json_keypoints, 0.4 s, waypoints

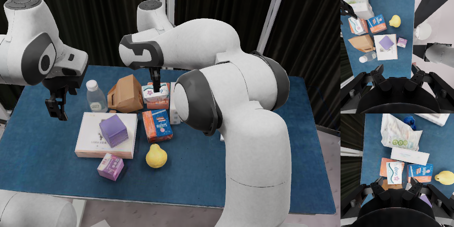R 606 73 139, -1 1 -100, -95 -32 1, 85. L 329 260 317, -1 0 -100, -100 -5 1, 85. Camera -150 -105 1007, 58 9 -81, 15 -99 -1
{"right": {"points": [607.4, 72.7, 258.8, 656.3, 90.0, 138.5, 556.7, 56.7, 139.1]}, "left": {"points": [330.2, 260.7, 436.5, 276.3, 258.0, 317.2, 381.1, 262.8, 315.9]}}

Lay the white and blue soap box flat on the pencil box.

{"right": {"points": [617.2, 77.4, 210.4, 666.9, 92.4, 90.1, 567.0, 60.1, 90.6]}}
